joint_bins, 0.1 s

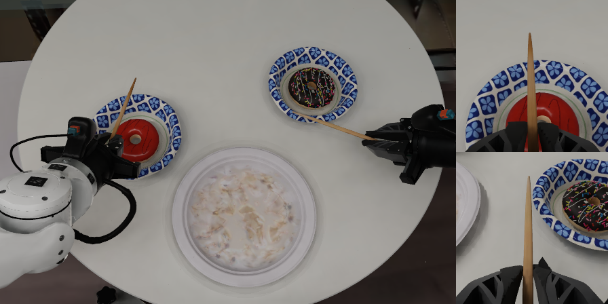R joints 21 -9 -58 -94 65 -4 29, 434 -300 105, 49 57 -66, 77 -64 2, 5. L joints -10 -41 46 -113 -107 -5 37, 503 141 124, 73 -20 -66, -31 -95 -6, 6. Camera 159 1 762, 40 -7 -91, -17 -99 0

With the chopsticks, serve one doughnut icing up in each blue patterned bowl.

115 122 126 132 133 108 119 0 133 132 129 130 132 117 130 0
